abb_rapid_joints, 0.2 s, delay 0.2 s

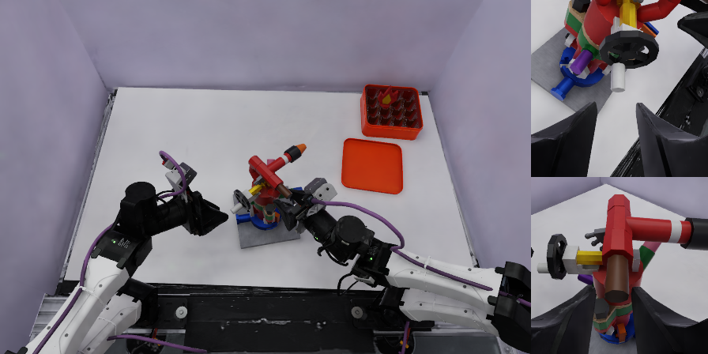R joints 59 56 23 33 19 1, 217 -33 229, 75 66 0, 66 -75 1, 32. L joints -19 40 28 -9 37 -19, 194 119 200, 50 -81 -29, -65 -58 49, 36. Camera -166 15 965, 51 0 -86, 0 -100 0
T_ROB_R: MoveAbsJ [59.4,56.4,22.6,33.4,18.6,0.6], vmax, fine, tool0;
T_ROB_R: g_MoveTo 31.6;
T_ROB_L: MoveAbsJ [-19.3,39.6,27.9,-9.1,37.1,-18.6], vmax, fine, tool0;
T_ROB_L: g_MoveTo 35.6;

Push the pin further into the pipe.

T_ROB_R: MoveAbsJ [62.0,48.3,21.1,25.1,22.6,1.1], vmax, fine, tool0;
T_ROB_L: MoveAbsJ [-19.3,39.6,28.1,-9.7,37.5,-18.1], vmax, fine, tool0;
T_ROB_L: g_MoveTo 36.0;
